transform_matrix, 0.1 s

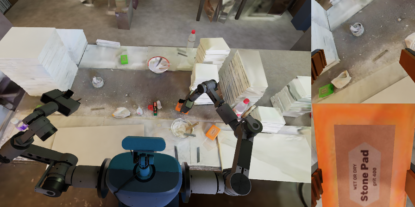R 508 -224 71, 13 22 -97, 92 -38 4, 55. L 370 403 371, 77 0 -64, -35 -84 -41, 68. Camera -103 -46 1084, 53 2 -85, 4 -100 1
right matrix: 0.360 0.923 0.134 0.508 0.899 -0.382 0.216 -0.224 0.251 0.043 -0.967 0.071; gripper: 0.055
left matrix: 0.542 -0.345 0.766 0.370 -0.537 -0.843 0.000 0.403 0.646 -0.411 -0.643 0.371; gripper: 0.068

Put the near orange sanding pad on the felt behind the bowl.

right matrix: 0.213 0.974 0.077 0.511 0.945 -0.225 0.237 -0.224 0.248 0.022 -0.968 0.059; gripper: 0.048
left matrix: 0.542 -0.345 0.766 0.370 -0.537 -0.843 0.000 0.403 0.646 -0.412 -0.643 0.371
